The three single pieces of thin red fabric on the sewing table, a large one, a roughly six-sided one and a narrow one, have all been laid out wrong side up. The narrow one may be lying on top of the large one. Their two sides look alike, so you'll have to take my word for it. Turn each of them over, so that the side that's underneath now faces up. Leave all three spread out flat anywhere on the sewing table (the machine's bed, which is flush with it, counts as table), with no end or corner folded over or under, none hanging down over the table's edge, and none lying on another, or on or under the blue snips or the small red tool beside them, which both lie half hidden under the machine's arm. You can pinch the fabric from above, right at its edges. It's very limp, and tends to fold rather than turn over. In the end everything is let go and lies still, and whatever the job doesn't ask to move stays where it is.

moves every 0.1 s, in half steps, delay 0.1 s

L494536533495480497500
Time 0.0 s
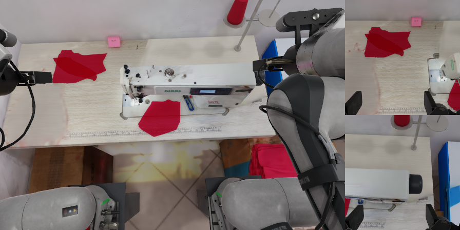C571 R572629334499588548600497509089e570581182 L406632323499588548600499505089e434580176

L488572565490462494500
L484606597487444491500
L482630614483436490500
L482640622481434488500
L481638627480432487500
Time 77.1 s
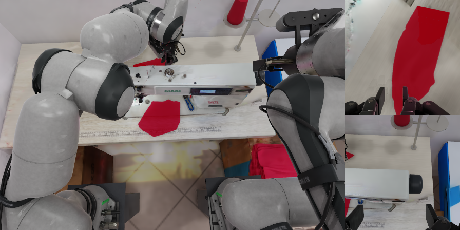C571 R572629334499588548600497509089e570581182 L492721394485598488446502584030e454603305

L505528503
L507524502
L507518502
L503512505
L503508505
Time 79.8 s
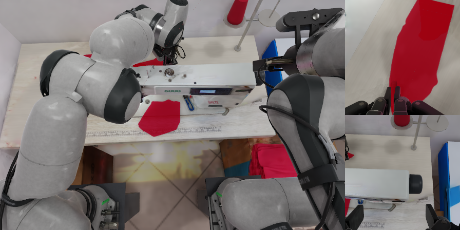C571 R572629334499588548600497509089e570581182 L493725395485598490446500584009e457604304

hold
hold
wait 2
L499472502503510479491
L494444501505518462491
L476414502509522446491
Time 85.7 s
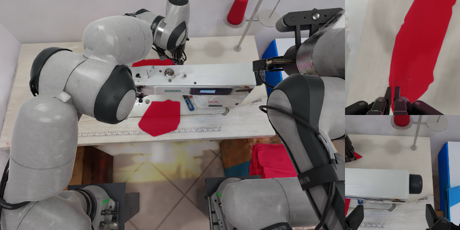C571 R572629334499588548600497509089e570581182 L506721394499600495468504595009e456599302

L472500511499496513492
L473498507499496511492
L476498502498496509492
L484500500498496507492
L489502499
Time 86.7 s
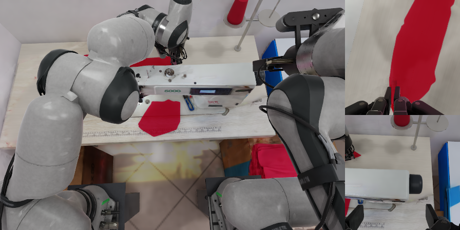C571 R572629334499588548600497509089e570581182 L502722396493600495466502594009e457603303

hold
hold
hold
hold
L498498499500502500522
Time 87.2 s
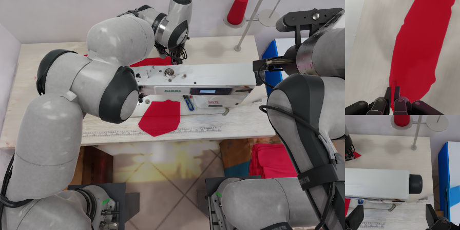C571 R572629334499588548600497509089e570581182 L503722396494600495466503594009e456603303

L498498499500502500522
L500498498500502500521
L500498498500500500511
hold
hold
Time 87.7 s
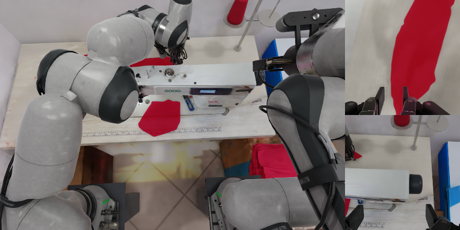C571 R572629334499588548600497509089e570581182 L503722396493600495466503594031e456602303

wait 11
L495462497
L491422498
L483380492
L478350485501500498500
L469332475503502495500
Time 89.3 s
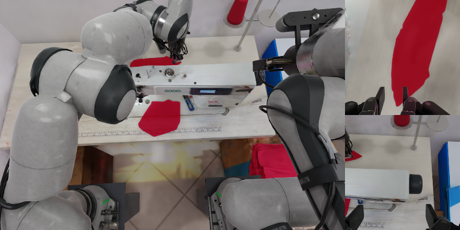C571 R572629334499588548600497509089e570581182 L502712397493600495466502594030e455597301

L460324465502502493500
L457324455502502491500
L458324449501502489500
L464342433501502489500
L471358419501502487500
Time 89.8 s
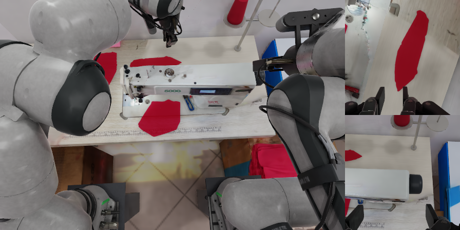C571 R572629334499588548600497509089e570581182 L496682394495600499466499594030e448580291

L482400381499504490500
L490434348498504492500
L496466315498504492500
L500482298500504494500
L502490293502502493500
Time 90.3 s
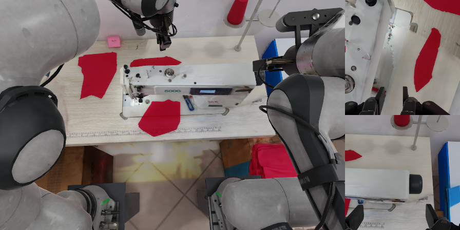C571 R572629334499588548600497509089e570581182 L491661371497600498468501595030e439562269

L502490293504500493500
L503486295506498490500
L502484299508498490500
L501502318508498490500
L501520337508498490500
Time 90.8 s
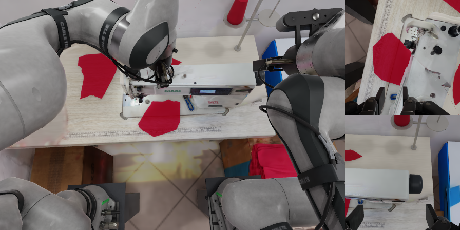C571 R572629334499588548600497509089e570581182 L490660336496600496471503596030e431554243

L502568378508498490500
L504610412508496490500
L509644446508496490500
L513662464504496491500
L521670484502496491500
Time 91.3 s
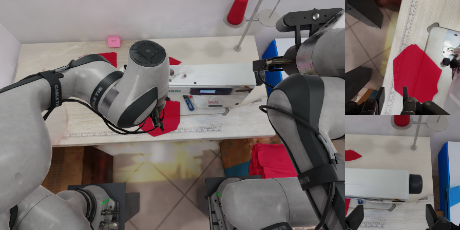C571 R572629334499588548600497509089e570581182 L486674311496600499471500596030e424554226

L531674498501496489500
L538624511500496492500
L540574519500496494500
L540528527502498493500
L540498533505498495500
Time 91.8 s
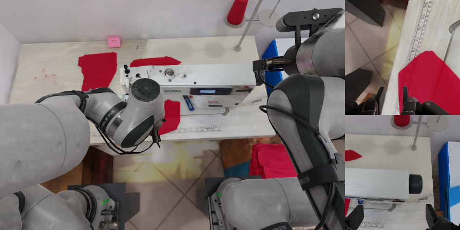C571 R572629334499588548600497509089e570581182 L484704305497600497471502596030e433554242

L538486534507498494500
L537486532507498494500
L531490525505498495500
L519498516
L510504508
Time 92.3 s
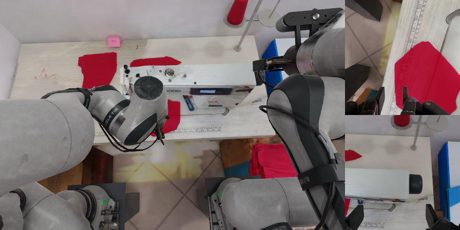C571 R572629334499588548600497509089e570581182 L488702308500600500470500595030e434554243

L502506501
L500506498
hold
hold
hold
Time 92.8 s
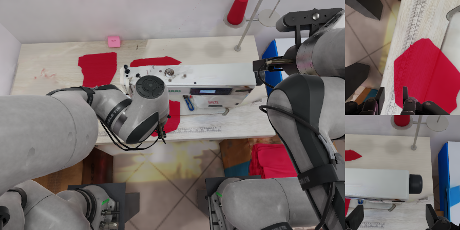C571 R572629334499588548600497509089e570581182 L489703309500600500470500595030e435554245

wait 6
L500526500
L504556499
L504570499
L503584497
L503582497497498503500
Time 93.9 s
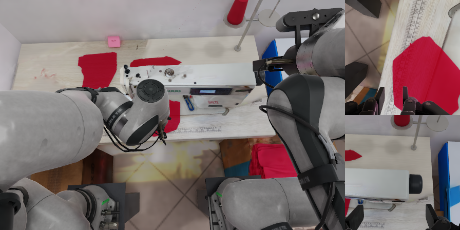C571 R572629334499588548600497509089e570581182 L489708309501600501470499595030e437555249

L502574500
L503562503
L506546507
L506538507
L506534507
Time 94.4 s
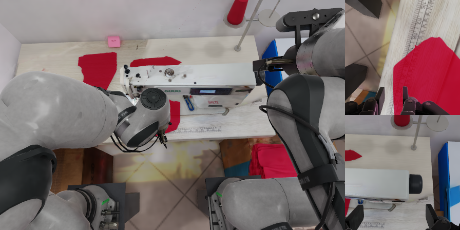C571 R572629334499588548600497509089e570581182 L489718308500600500469500595030e442559260

L503532505
L503530503e534516518
L503530503e537516515
L504530501
L506524499
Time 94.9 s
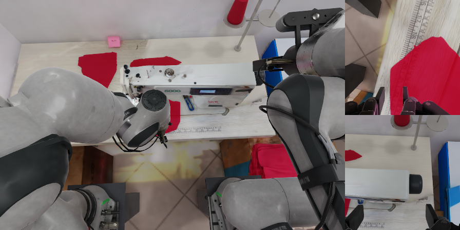C571 R572629334499588548600497509089e570581182 L489722309500600501468499595030e445561263

L502520501
L501514504
L499512504
L501510504
L500510502
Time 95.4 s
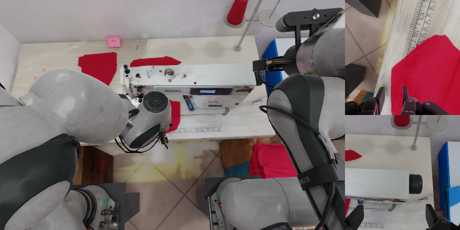C571 R572629334499588548600497509089e570581182 L490724308500600501468499595030e447562264

L500508502
L500506502
L500504502
hold
hold
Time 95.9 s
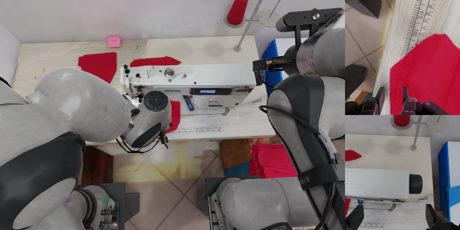C571 R572629334499588548600497509089e570581182 L490725309500600500469500595030e449563265

hold
hold
L500498498500500500470
L500498498500500500470
L500498498500500500474
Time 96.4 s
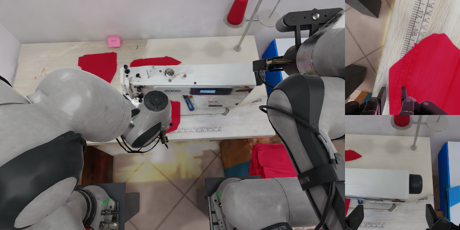C571 R572629334499588548600497509089e570581182 L490725309500600500469500595027e449563265

L497500497500500500483
L497500497500500500491
L497500497500500500491
L497500497500500500491
L497500497
L497500497
L497500497
L497500497
L497500497
L497500497
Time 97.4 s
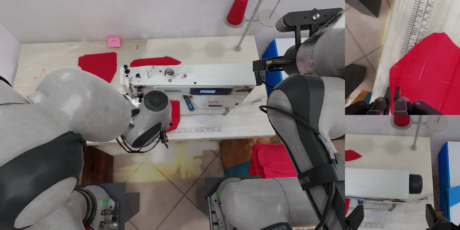C571 R572629334499588548600497509089e570581182 L490725309500600500469500595010e449563265

L497500497
L497498497
hold
hold
hold
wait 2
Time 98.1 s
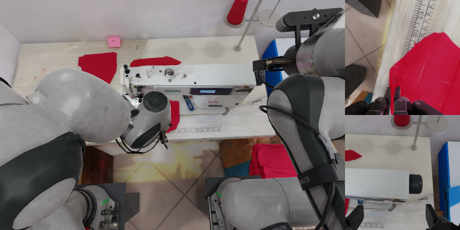C571 R572629334499588548600497509089e570581182 L490725309500600500469500595010e448562265

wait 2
L482492488496500501491
L464486474492500500491
L430484468486500502491
L403482469484500500491
L377480478484500500491
L364480483484500500491
L356480487484502500491
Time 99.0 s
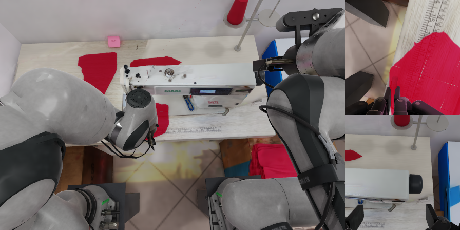C571 R572629334499588548600497509089e570581182 L475725304499600491468508594010e442560262

L357480489483502498491
L354482494483502498491
L353484497483500498491
L349486500485500500491
L345486501489502499491
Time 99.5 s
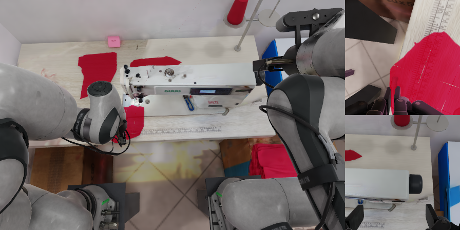C571 R572629334499588548600497509089e570581182 L447723301499598479468519593009e432557260

L341488502494504500491
L338488503
L336490503
L336490503
L336490505
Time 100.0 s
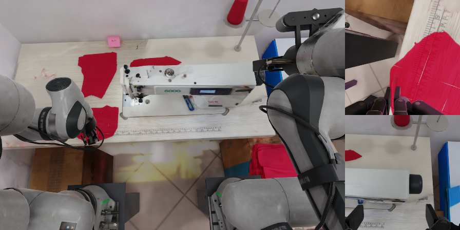C571 R572629334499588548600497509089e570581182 L420723300500597476468523592009e424557260

L338490511
L337492517
L338496521501504504491
L336500521501504504491
L334504520499504504491
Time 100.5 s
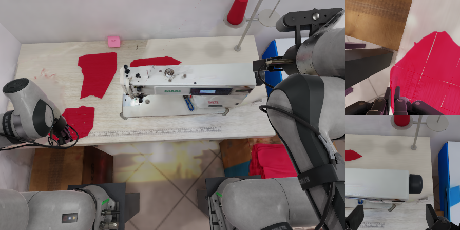C571 R572629334499588548600497509089e570581182 L393721299502598478467521592009e416557259

L333506518499504504491
L333508518499504504491
L345510517499504504491
L358512518501502504491
L376514515504502501491
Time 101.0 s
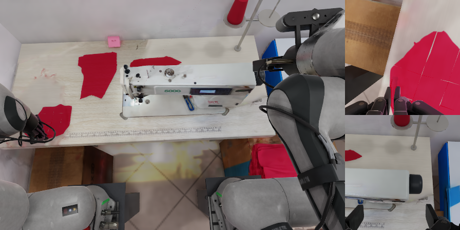C571 R572629334499588548600497509089e570581182 L364721301500598481468518593009e409560264

L389514516506502500491
L419514515
L446512516
L469510516
L480510518
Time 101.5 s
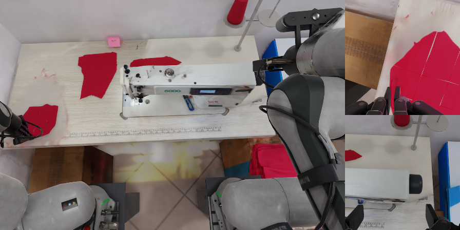C571 R572629334499588548600497509089e570581182 L351722301501599484469516594009e404563268

L482508517
L483508513
L485506506
L490504501
L496500499
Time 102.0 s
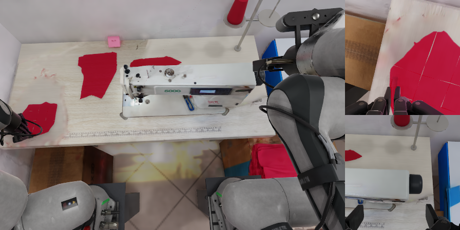C571 R572629334499588548600497509089e570581182 L349723303500599484469515594009e403564270

hold
L502498500
L504496499
L504498499
L504498499
L504498499
L504498499
L504496499
L504496499
L504498499500500500521
L504498499500500500521
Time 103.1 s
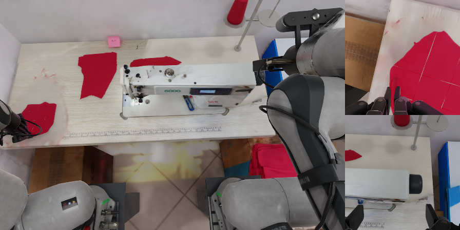C571 R572629334499588548600497509089e570581182 L348723303500599484469515594009e402564271

L504498499500500500520
L504498499500500500510
L502498500
hold
hold
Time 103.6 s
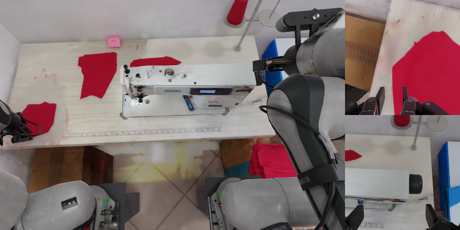C571 R572629334499588548600497509089e570581182 L348723303500599484469515594030e403564270

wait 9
L497462505
L497426511
L495410545504506501500
L493404578508512500500
L491420618513518501500
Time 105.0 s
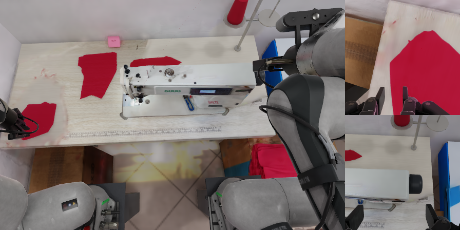C571 R572629334499588548600497509089e570581182 L348716307499599486471513595030e405562266

L492440645513526501500
L490458664515530500500
L493470673515532500500
L490488622508524498500
L489506571501514498500
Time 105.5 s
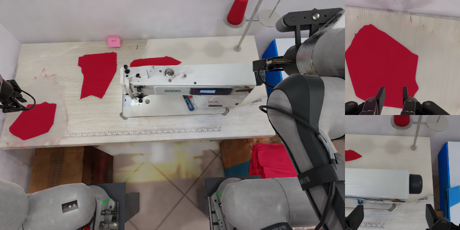C571 R572629334499588548600497509089e570581182 L348703331495600499484501599030e408560264

L489516528497506497500
L487518507497502497500
L491514504
L491510504
L491508504
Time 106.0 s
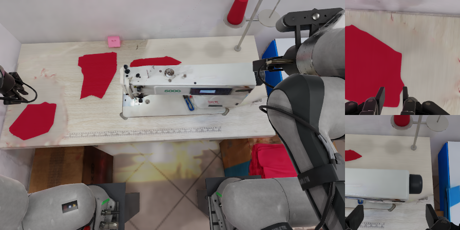C571 R572629334499588548600497509089e570581182 L347703340495600501490498599030e407562269

L495506503
L497504503
hold
hold
hold
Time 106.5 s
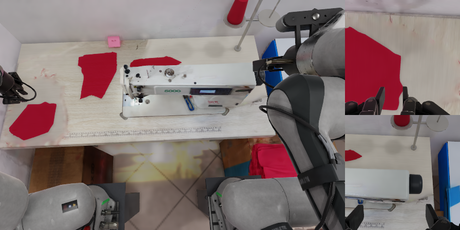C571 R572629334499588548600497509089e570581182 L346704340496600500490500600030e407563270

L503498497
L503498497
hold
L503498497
L503498497
L503498497
hold
L498528499500498500500
L493556498500494498500
L491568498500492500500
L484578502499494502500
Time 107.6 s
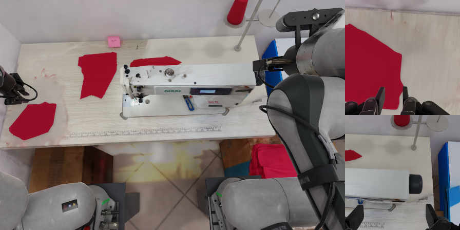C571 R572629334499588548600497509089e570581182 L347705340497600500489500599030e406563271

L481576507499494504500
L480568511
L479556514
L477542516503498503500
L479536516
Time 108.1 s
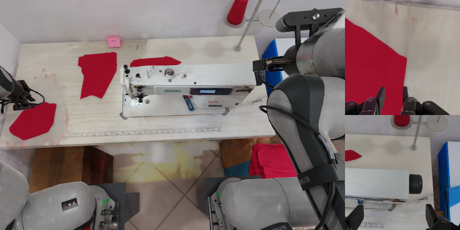C571 R572629334499588548600497509089e570581182 L346718338498600498485502599030e403569279

L481530515
L483530513
L485530512
L485530512
L485530512
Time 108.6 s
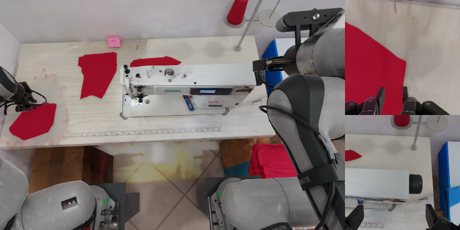C571 R572629334499588548600497509089e570581182 L346722339499600498484502599030e401571281

L485524512
L486518512
L486514512
L486510512
L486510512
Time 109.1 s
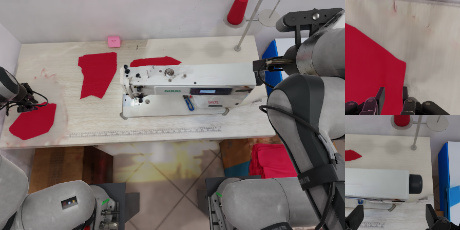C571 R572629334499588548600497509089e570581182 L346724339499600498484502599030e401572282

L486510512
L488510509
L491508506
L495506503
hold
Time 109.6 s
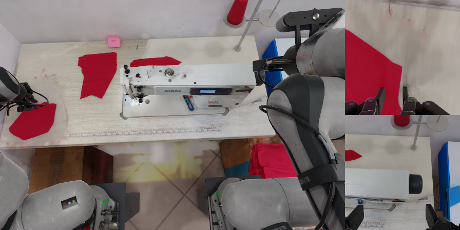C571 R572629334499588548600497509089e570581182 L344725340497600499484500599030e400573284

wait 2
L502496500
L502498500
L504498499
L504498499
L501498498
L501498498
L501498498
L501498498500500500470
L501498498500500500470
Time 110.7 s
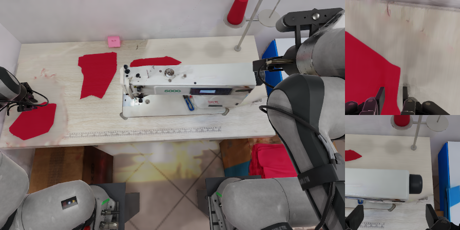C571 R572629334499588548600497509089e570581182 L344725341497600499484500599028e400574284

L501498498500500500474
L501498498500500500484
L501498498500500500492
L501498498500500500492
L501498498500500500492
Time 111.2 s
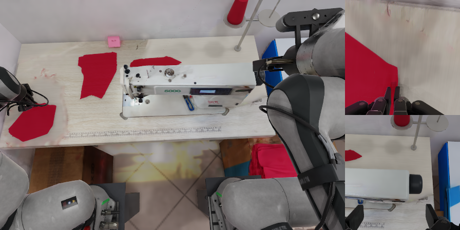C571 R572629334499588548600497509089e570581182 L344725340497600499484500599009e400574284

L501498498
L501498498
L501498498
L501498498
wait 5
L501492512516500500492
L502484522533500502492
L504480547542500502492
L505478561544500501492
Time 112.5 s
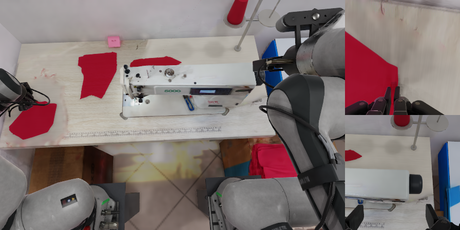C571 R572629334499588548600497509089e570581182 L344724344497600509484491598009e398573282

L508482595537500501492
L511486623535502499492
L512496644529502499492
L509506657527502499491
L503518656518502497492
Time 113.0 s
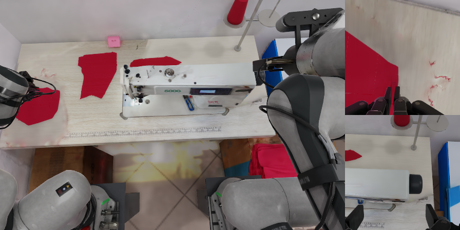C571 R572629334499588548600497509089e570581182 L346719360495595532486468594009e392573279

L501524655514500497492
L498528651510498498492
L502528650507498496492
L503528648505498497492
L504530645e517582582
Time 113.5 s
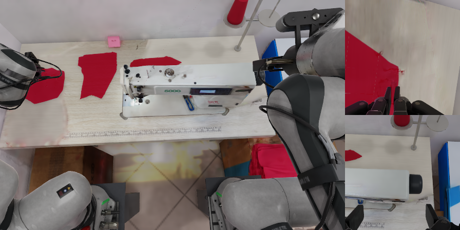C571 R572629334499588548600497509089e570581182 L348717385496591541487459590009e391581287

L501530642501500496491e519586582
L501530642501500498491
L498530606
L495534567
L492534533
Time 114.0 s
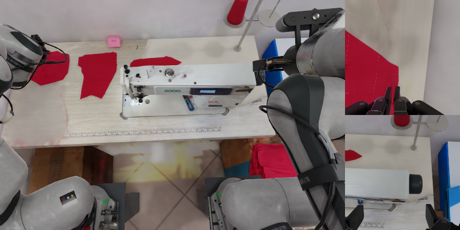C571 R572629334499588548600497509089e570581182 L350717407496589545488455588009e394590297

L491532515495498497492
L494528508495498497492
L500526506495498495492
L502522508
L501516506
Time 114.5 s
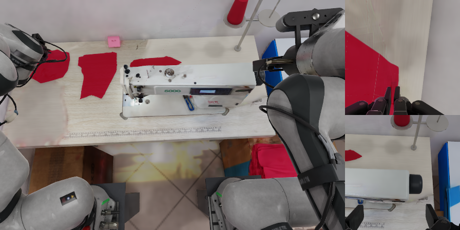C571 R572629334499588548600497509089e570581182 L349720409497590544486456589009e394594299

L501510506
L500504502
hold
L501496498
L501496496
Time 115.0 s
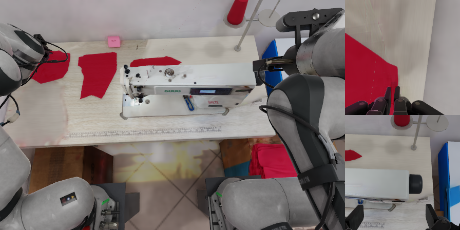C571 R572629334499588548600497509089e570581182 L349722410497590543486457589009e394596301

L501496496
L501496496
L501496496
L501496496
L501496496
L501496498
L501468465484502502491
L501438432469502502492
L500410405457500503492
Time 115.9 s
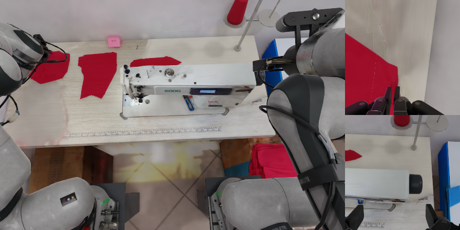C571 R572629334499588548600497509089e570581182 L348722410497591542486458590009e394596301

L507390391453500502491
L512384385451498500492
L514388385451498500492
L512386396463500501492
L512384410475500500492
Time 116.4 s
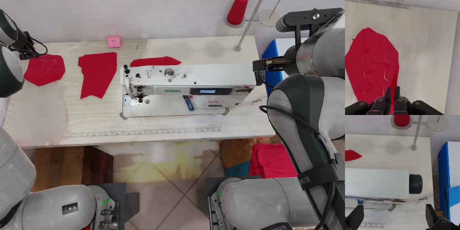C571 R572629334499588548600497509089e570581182 L347701390497599510487490599009e405581294

L513380422485502500491
L516374426490502501492
L518424409512502499492
L520462427516502500492
L522510401535504499492
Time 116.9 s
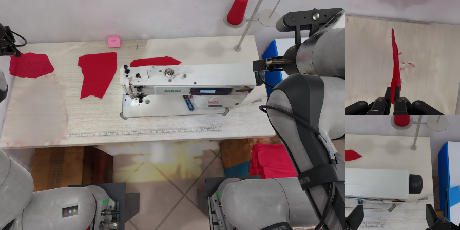C571 R572629334499588548600497509089e570581182 L346680376496600501485498599009e408569281

L520548385543506499492
L521570366549506500492
L520580354545506499492
L519580357542504502492
L515574372536504505492
